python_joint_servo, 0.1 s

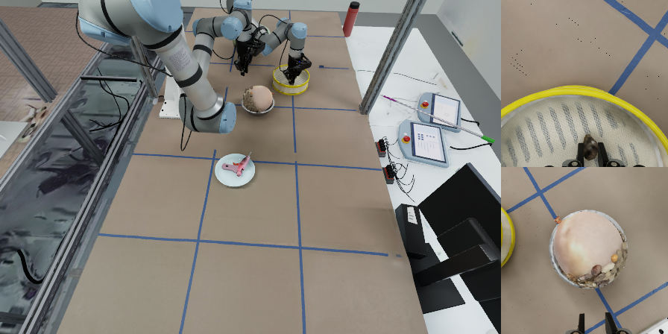R joints 22 -37 107 -119 105 105, 322 8 211, 0 0 -100, -51 -86 0, 27. L joints -43 -136 -71 -101 -119 -2, 589 170 47, 0 0 -100, -82 -57 0, 19. Camera 422 -1139 995, -3 58 -82, 100 6 0
right.servo_j([0.386, -0.643, 1.869, -2.076, 1.827, 1.829])
right.gripper.move(0.027)
left.servo_j([-0.749, -2.379, -1.242, -1.757, -2.071, -0.043])
left.gripper.move(0.019)

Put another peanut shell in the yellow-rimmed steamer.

right.gripper.move(0.028)
left.servo_j([-0.749, -2.378, -1.241, -1.759, -2.071, -0.043])
left.gripper.move(0.028)
